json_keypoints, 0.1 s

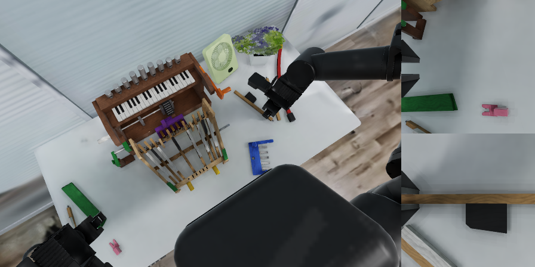R 318 -389 17, 0 0 -100, 29 -96 0, 12. L 285 310 152, 32 -12 -94, -15 97 -17, 15. Camera 163 28 848, 26 -16 -95, -52 -85 0
{"right": {"points": [318.8, -389.5, 136.5, 313.7, -373.9, 16.6, 323.0, -404.4, 16.5]}, "left": {"points": [246.7, 324.7, 265.3, 282.4, 327.5, 149.4, 287.5, 293.5, 155.4]}}

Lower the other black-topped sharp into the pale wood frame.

{"right": {"points": [318.3, -389.4, 148.0, 314.7, -379.6, 28.0, 320.5, -398.7, 27.9]}, "left": {"points": [246.7, 324.7, 265.2, 282.6, 327.1, 149.5, 287.6, 294.0, 155.3]}}
